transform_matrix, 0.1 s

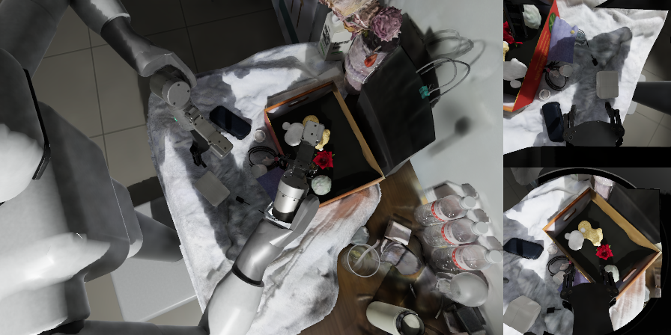R 491 -18 138, 42 44 -79, 74 -67 2, 61. L 287 101 112, 14 -37 -92, -92 -40 2, 72. Camera 267 -220 969, 11 27 -96, 92 -39 0
right matrix: 0.520 0.743 0.421 0.491 0.600 -0.669 0.439 -0.018 0.608 0.024 -0.794 0.138; gripper: 0.061
left matrix: 0.372 -0.917 0.142 0.287 -0.841 -0.398 -0.366 0.101 0.392 0.017 -0.920 0.112; gripper: 0.072

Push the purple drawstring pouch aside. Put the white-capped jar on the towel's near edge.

right matrix: 0.555 0.689 0.466 0.458 0.539 -0.725 0.430 -0.011 0.634 0.013 -0.773 0.125; gripper: 0.060
left matrix: 0.401 -0.903 0.152 0.305 -0.837 -0.429 -0.341 0.128 0.374 0.009 -0.928 0.113
